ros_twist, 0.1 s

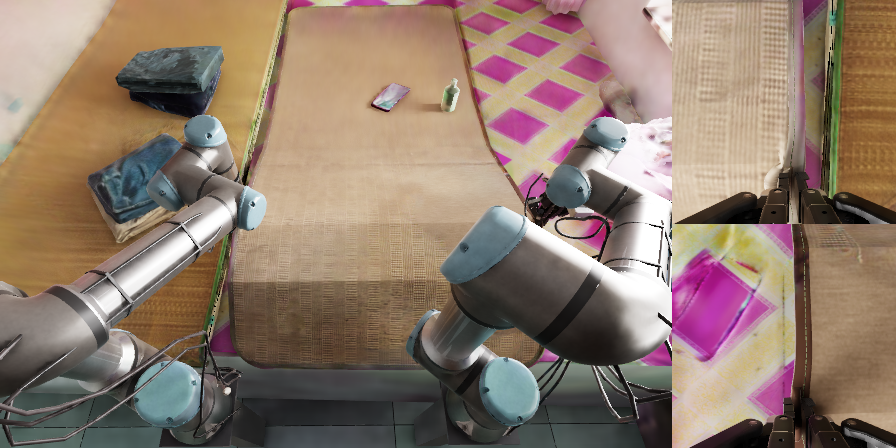R 418 -528 190, 1 0 -100, 2 100 0, 9. L 437 258 193, 1 0 -100, 2 100 0, 8. Camera -141 -6 1053, 54 1 -84, -1 -100 -1

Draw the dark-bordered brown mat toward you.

right_twist: {linear: {x: -0.019, y: 0.004, z: 0.032}, angular: {x: 0.00, y: 0.00, z: 0.00}}
right_gripper: {position: 0.000}
left_twist: {linear: {x: -0.019, y: 0.001, z: 0.033}, angular: {x: 0.00, y: 0.00, z: 0.00}}
left_gripper: {position: 0.000}
